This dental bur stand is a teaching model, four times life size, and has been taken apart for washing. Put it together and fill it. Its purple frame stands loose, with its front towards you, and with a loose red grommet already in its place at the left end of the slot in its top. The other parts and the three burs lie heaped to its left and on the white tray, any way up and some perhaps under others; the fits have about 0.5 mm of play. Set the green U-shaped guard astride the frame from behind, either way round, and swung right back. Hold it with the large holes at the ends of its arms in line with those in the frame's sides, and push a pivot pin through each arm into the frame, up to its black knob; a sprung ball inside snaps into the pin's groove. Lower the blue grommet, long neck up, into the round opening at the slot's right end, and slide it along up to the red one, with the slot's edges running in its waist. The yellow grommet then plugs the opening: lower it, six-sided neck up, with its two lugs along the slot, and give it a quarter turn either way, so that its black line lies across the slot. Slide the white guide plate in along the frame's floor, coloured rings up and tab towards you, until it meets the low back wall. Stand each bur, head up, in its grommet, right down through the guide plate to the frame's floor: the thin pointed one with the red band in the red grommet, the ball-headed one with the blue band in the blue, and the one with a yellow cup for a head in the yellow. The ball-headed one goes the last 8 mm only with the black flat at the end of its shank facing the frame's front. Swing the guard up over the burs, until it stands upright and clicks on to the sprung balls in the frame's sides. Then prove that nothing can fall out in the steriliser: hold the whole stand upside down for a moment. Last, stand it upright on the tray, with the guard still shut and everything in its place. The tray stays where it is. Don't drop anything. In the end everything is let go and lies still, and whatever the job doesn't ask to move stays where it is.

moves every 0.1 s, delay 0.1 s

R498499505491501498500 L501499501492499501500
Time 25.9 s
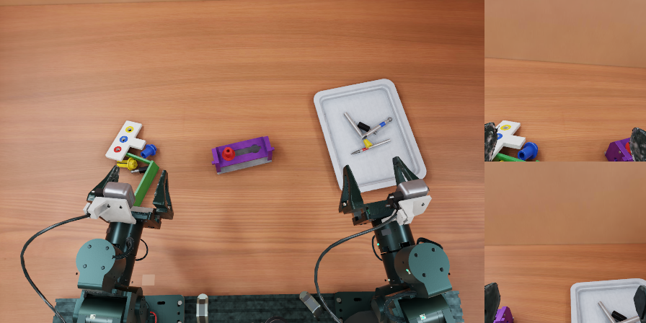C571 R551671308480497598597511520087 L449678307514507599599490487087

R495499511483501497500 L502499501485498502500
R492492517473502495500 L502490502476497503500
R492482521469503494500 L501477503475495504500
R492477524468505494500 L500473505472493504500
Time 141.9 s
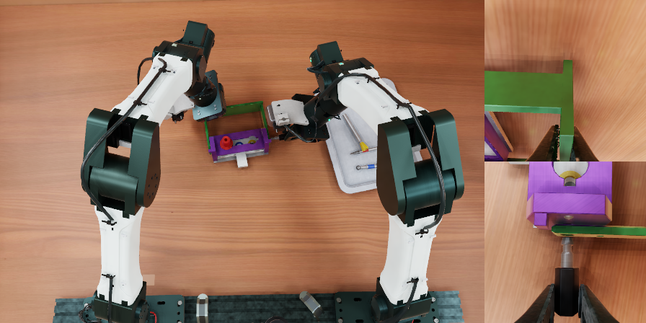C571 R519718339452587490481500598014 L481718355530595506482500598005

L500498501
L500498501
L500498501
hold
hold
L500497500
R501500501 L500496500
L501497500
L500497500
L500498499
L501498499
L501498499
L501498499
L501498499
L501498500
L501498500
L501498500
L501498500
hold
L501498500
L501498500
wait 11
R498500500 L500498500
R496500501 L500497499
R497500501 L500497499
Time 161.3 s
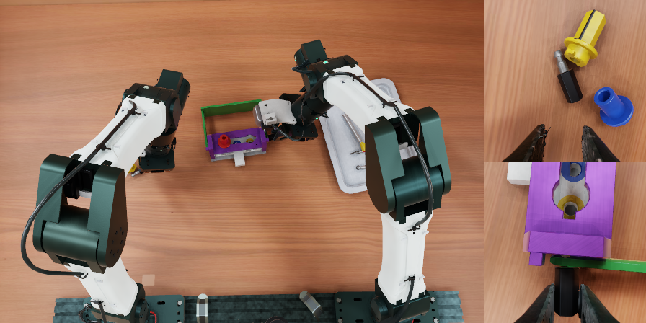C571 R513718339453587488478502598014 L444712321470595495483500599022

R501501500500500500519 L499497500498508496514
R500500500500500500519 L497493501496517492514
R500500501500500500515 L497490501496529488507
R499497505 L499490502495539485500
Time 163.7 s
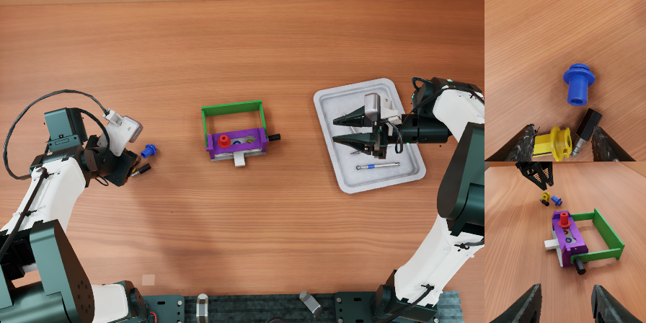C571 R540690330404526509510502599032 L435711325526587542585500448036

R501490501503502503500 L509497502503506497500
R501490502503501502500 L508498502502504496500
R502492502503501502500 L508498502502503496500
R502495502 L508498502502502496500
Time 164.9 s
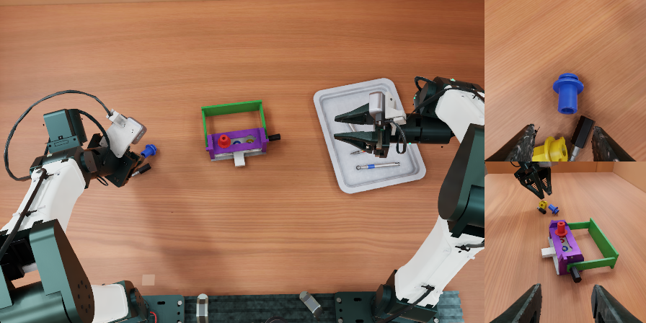C571 R540687331403523512512499599032 L437710326532584543581500441036

hold
hold
L503507502500500499500
L507513503
L508517503
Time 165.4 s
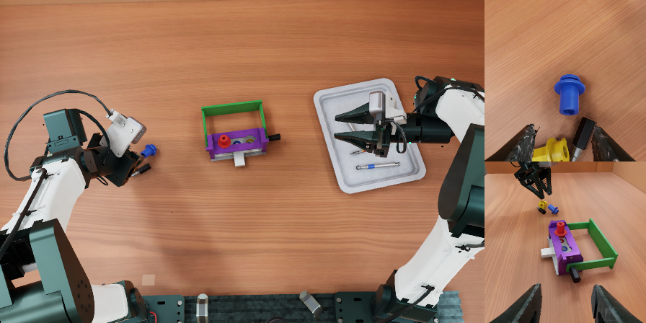C571 R540687331403523512512499599032 L437710327531584545581501441036

L509519501
L506514501
L505512501
L504511501
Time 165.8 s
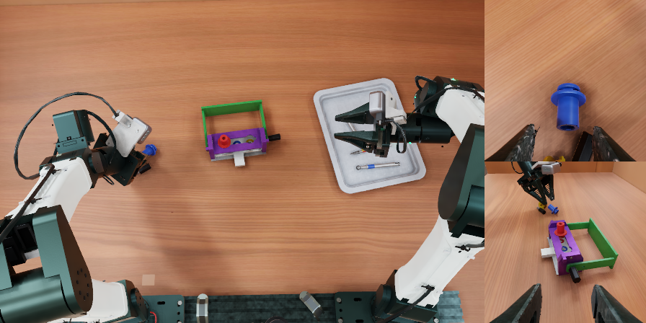C571 R540687331403523512512499599032 L439714328532584545581501441036

L504512501
L503511499
L503511499
L503511501
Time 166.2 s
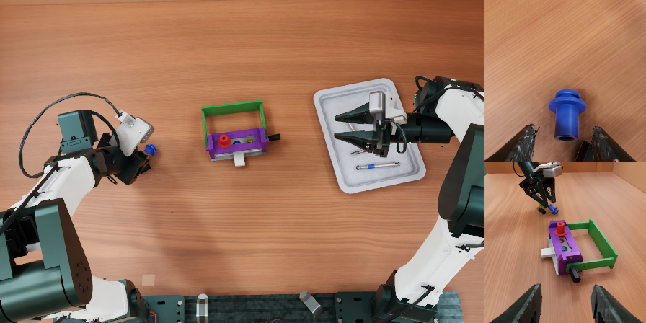C571 R540687331403523512512499599032 L440716329533583545581500441036

L504512501
L503510500
L502508498
L500506498
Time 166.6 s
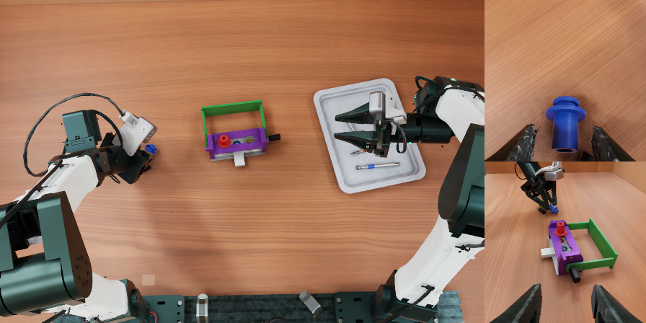C571 R540687331403523512512499599032 L441718330533583544580500441036

L500506498
L500506498
L500506498
L500505498
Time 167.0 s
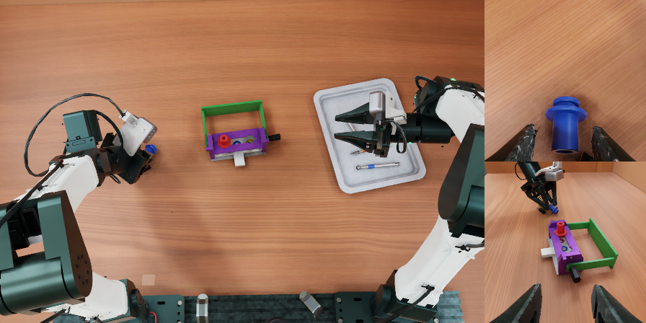C571 R540687331403523512512499599032 L441719330533584544581500441036

L500502499
hold
hold
hold
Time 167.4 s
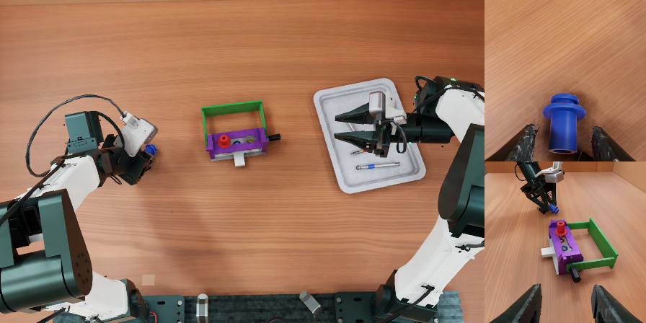C571 R540687331403523512512499599032 L441719329532584543581499442036

L500500500501500500464
L500500500501500500464
L501500499500500500485
L501500499500500500485
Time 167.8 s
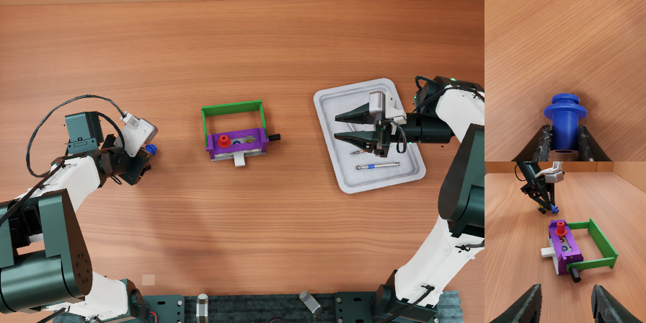C571 R540687331403523512512499599032 L441719330532584544581500442016

L501500500500501500485
L500500499
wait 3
L501496499
L501492499
L501479499
L500466502502500500490
L501452512505504504490
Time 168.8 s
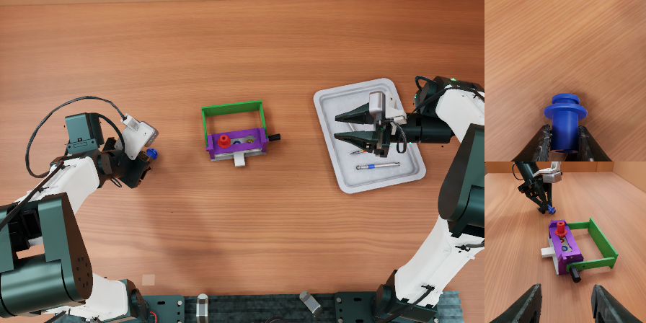C571 R540687331403523512512499599032 L442719326533586539581495442016

L502440523508507508490
L511439531508519516490
L518442533506529522490
L523451534506536527490
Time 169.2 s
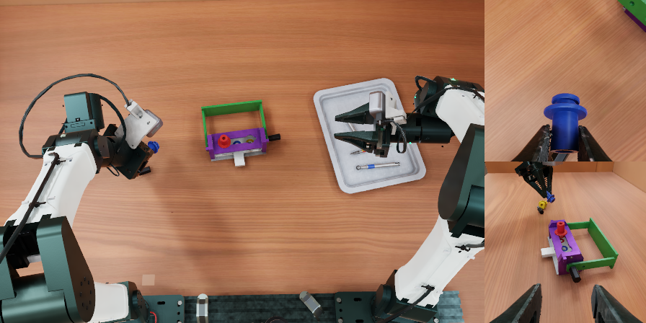C571 R540687331403523512512499599032 L446705328532589533574499433016

L523463533505539529490
L524475527503540530490
L525479525503541530490
L526482524504542529490
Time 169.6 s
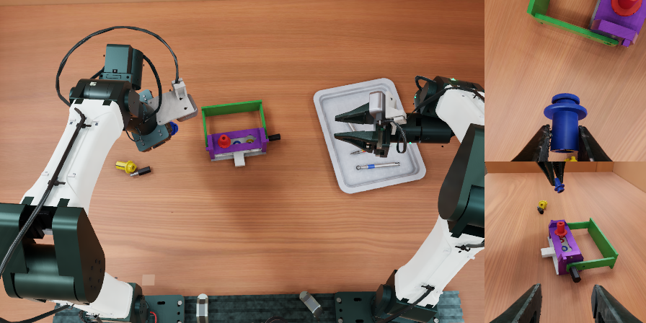C571 R540687331403523512512499599032 L458695334519596520538511408016

L528484523504543528490
L529489520503543528490
L531492518502543528490
L532496515502543527490
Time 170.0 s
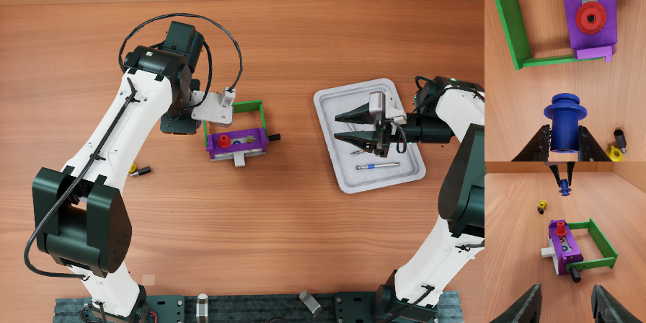C571 R540687331403523512512499599032 L470693337500599513489513401016

L533498514502544527490
L534502511502544527490
L535505509501544527490
L534509507501541526490
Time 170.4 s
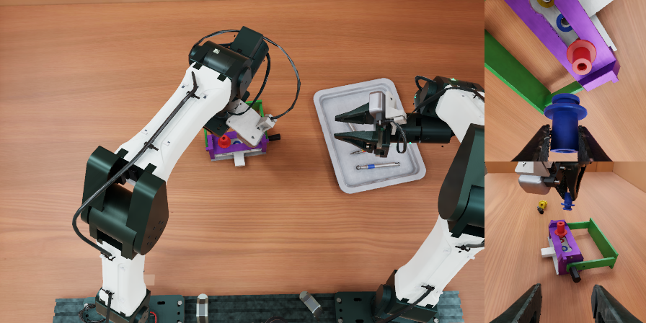C571 R540687331403523512512499599032 L484695338482597515443502418016

L533512507502538525490
L527513506502531521490
L522513505502526518490
L514512506503516512490
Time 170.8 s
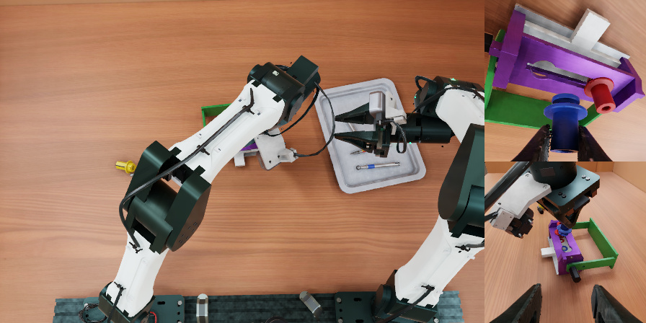C571 R540687331403523512512499599032 L496703335467592522418484446016

L511511506503509507490
L506505507504504503490
L502502506503502502490
L499500506502502502490
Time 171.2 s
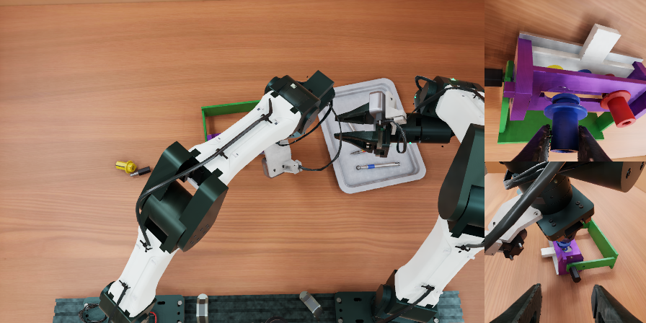C571 R540687331403523512512499599032 L499706335464590526414479454016

L498500505501502502490
L498501504501501502490
L498501504
L499501504
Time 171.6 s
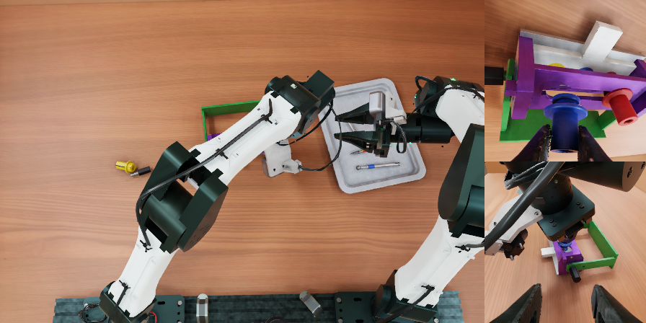C571 R540687331403523512512499599032 L499706335464589527413479455016

L499501503
L500501503
L501499502
L501498502
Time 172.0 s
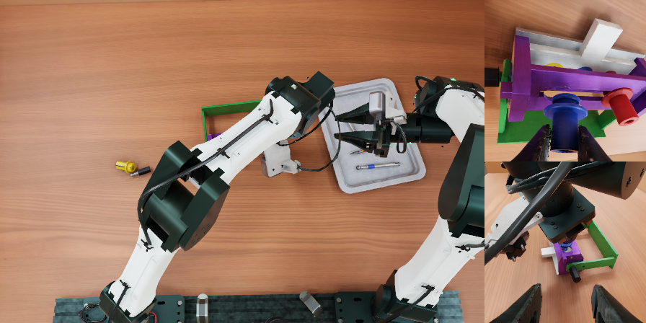C571 R540687331403523512512499599032 L499707336462589527414477455016

L502498502
L502498502
L502498502
L502498501
L501498501
hold
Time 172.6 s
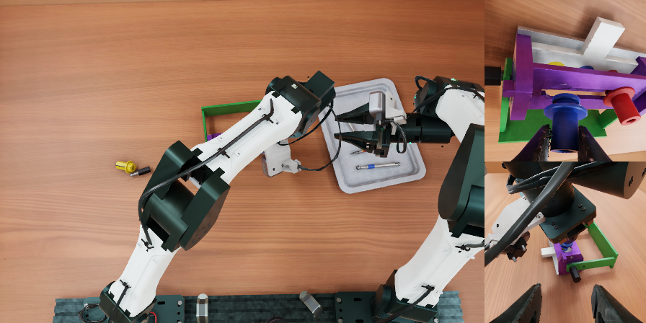C571 R540687331403523512512499599032 L499707336463589528413477455016

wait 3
L499501501
L497502502
L497502501
L497502500
L496502499
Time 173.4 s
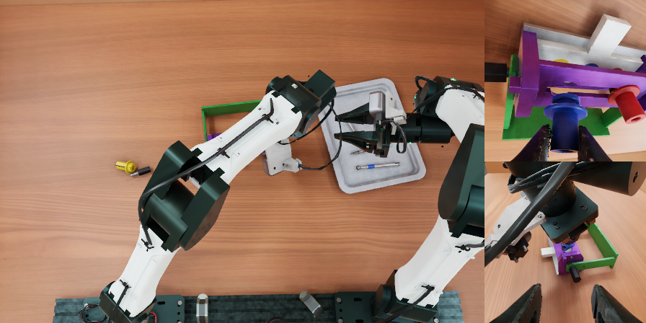C571 R540687331403523512512499599032 L500707337464589529413479455016

L496502499
L496503499
L496502499
L496502499
L496502498
L497502498
L497502498
L498501498
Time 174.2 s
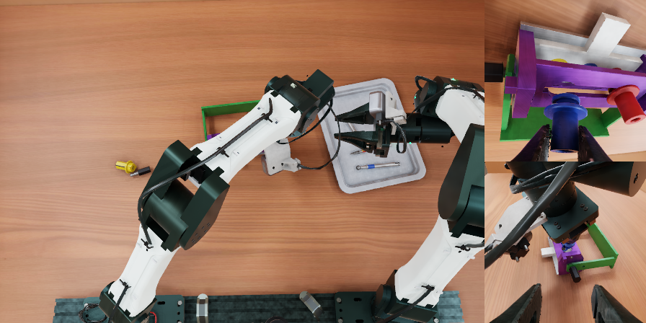C571 R540687331403523512512499599032 L499707337463589528413478455016

hold
hold
hold
hold
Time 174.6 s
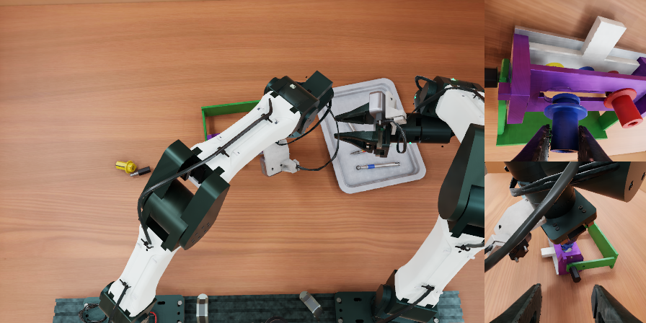C571 R540687331403523512512499599032 L498708336463589528413477456016

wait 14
L502500500
L503502500
L503503500
L502504500
L502504499
L501505498
L502505499
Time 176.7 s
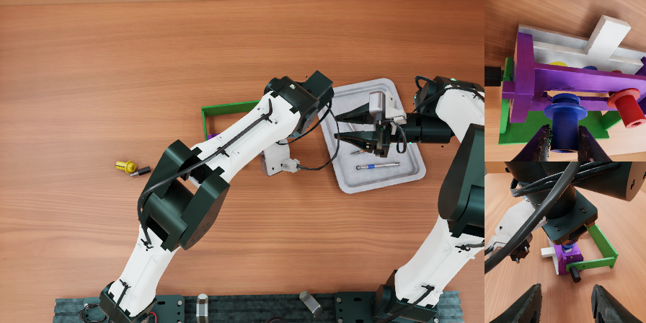C571 R540687331403523512512499599032 L499708337463589528413478455016

L502504499
L503504500
L503504501
L503505501
L503505500
L503505501
L503506501
L504506501
L504507502
L504507502
L504507501
L504507501
L503507502
L503506502
L502505501
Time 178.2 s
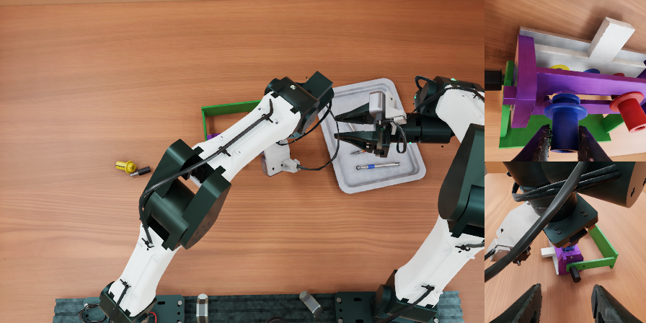C571 R540687331403523512512499599032 L499709337463589528413478455016

L501503500
hold
hold
hold
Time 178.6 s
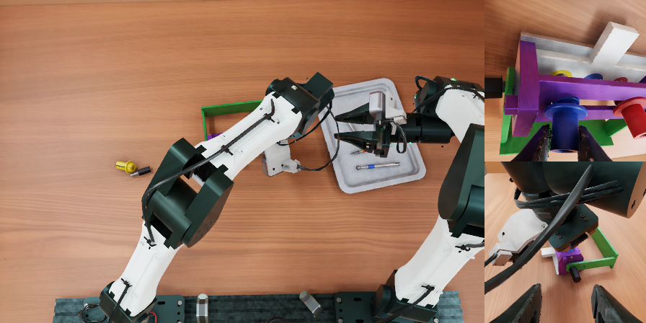C571 R540687331403523512512499599032 L499710337463589527413477456016

L500499500505500496490
L500499500509500493490
L496500496510500491490
L493500491509500492490
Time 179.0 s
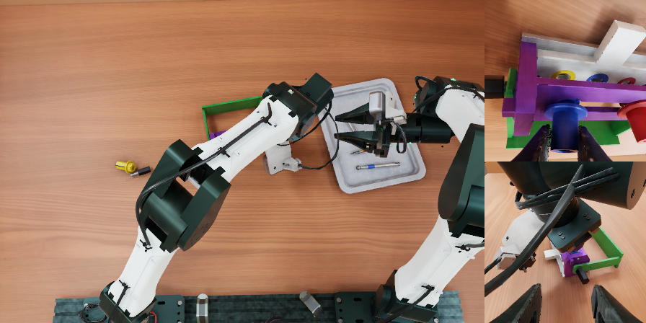C571 R540687331403523512512499599032 L500710339468588535412486454016

L493500490509500493490
L493499489508500494490
L493499489504501497514
L493499489
